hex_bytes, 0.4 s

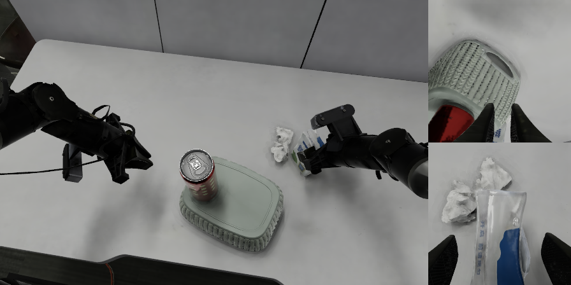R 225 629 331, -27 84 48, 89 2 45, 70. L -136 564 273, 54 84 3, -28 15 95, 13. Camera 710, 0 87 48, 100 0 0

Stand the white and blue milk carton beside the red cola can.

7FF7FE7F77FA807815FFF800800800800800800E1C
